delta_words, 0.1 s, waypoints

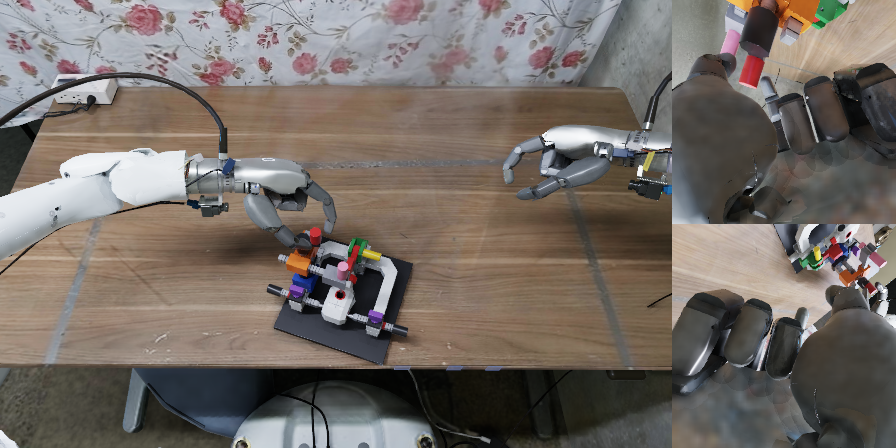R 281 603 464, -66 68 -32, 23 -23 -95, 26, tips -51 -136 238, -49 -170 238, -18 -133 140, 0 -134 138, 15 -145 126. L -32 654 403, 48 73 -49, 71 -1 70, 31, tips -62 144 219, -63 185 220, -27 150 121, -12 153 121, 8 162 108. Camera 866, 0 84 55, 100 0 0

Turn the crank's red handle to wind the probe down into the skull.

R right 0 tipaway 0 open 2t500499500i500501500l500500500 L right 2 away 2 tipaway 0 close 31t504508497i504490497m500500500r500500500
